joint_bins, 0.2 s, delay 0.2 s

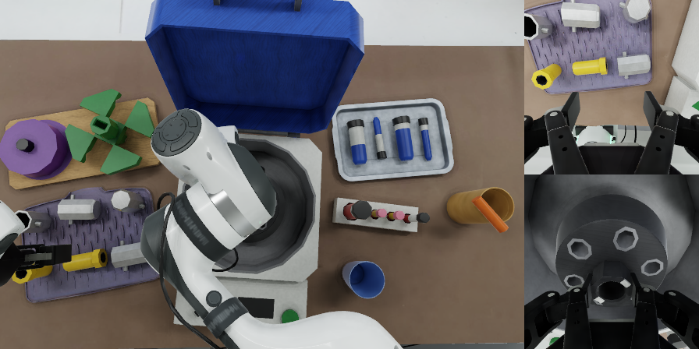R joints 54 39 -20 -66 8 86 -14, 494 25 130, -19 -23 -96, 77 -63 0, 45. L joints 9 -30 -16 -129 -8 101 -4, 400 358 272, 0 0 -100, 7 -100 0, 68. Camera 444 9 851, 16 -2 -99, 0 -100 2

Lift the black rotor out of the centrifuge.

128 117 126 127 125 118 126 14 128 128 128 128 128 128 128 198
